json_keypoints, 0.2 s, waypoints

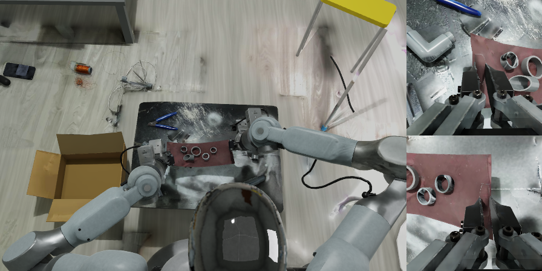R 476 -66 100, 21 25 -94, 16 -96 -22, 9. L 457 170 103, 62 -14 -77, 5 -98 21, 9. Camera -8 55 1282, 41 -1 -91, 1 -100 2
{"right": {"points": [450.7, -95.9, 213.0, 474.1, -51.9, 102.9, 478.5, -79.5, 96.6]}, "left": {"points": [383.4, 186.1, 195.6, 458.2, 155.7, 105.7, 456.7, 183.8, 99.6]}}

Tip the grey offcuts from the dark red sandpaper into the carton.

{"right": {"points": [447.4, -92.9, 213.9, 470.6, -52.1, 103.0, 473.8, -71.3, 98.4]}, "left": {"points": [382.7, 183.6, 196.5, 457.2, 156.4, 105.9, 456.2, 175.9, 101.5]}}
